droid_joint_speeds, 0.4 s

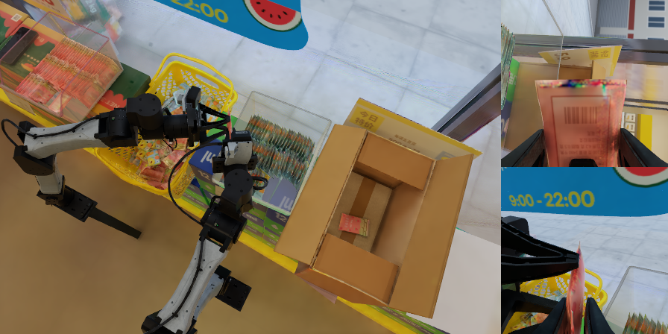R joints 0 57 63 -10 -36 6, 322 -213 513, 81 58 -5, 57 -81 -13, 13. L joints -56 114 121 -17 -1 -92, 337 -186 512, 57 -80 -16, 12 -12 99, 48. Camera 25 -426 1208, 32 17 -93, 46 -89 -1

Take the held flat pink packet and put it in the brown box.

[0.00, -0.01, -0.02, 0.02, 0.00, 0.01, 1.00, 0.00, 0.00, 0.00, 0.00, -0.01, 0.00, 0.56]
